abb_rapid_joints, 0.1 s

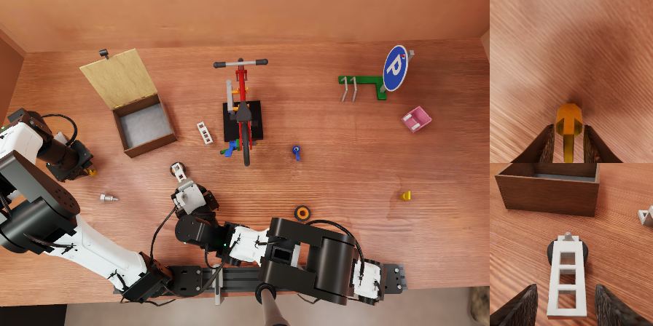R joints 75 124 55 41 40 19, 237 196 56, 80 48 -36, 51 -86 0, 40. L joints 39 121 85 -55 0 -6, 299 492 33, 0 -1 -100, 70 -71 0, 22. Camera 60 23 786, 32 2 -95, -1 -100 -2
T_ROB_R: MoveAbsJ [75.1,123.9,55.4,40.5,39.7,19.1], vmax, fine, tool0;
T_ROB_R: g_MoveTo 39.8;
T_ROB_L: MoveAbsJ [38.9,121.0,84.6,-54.7,0.4,-5.6], vmax, fine, tool0;
T_ROB_L: g_MoveTo 22.1;

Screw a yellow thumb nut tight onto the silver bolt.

T_ROB_R: g_MoveTo 16.5;
T_ROB_L: MoveAbsJ [38.7,120.7,84.2,-54.3,0.1,-5.8], vmax, fine, tool0;
T_ROB_L: g_MoveTo 0.6;
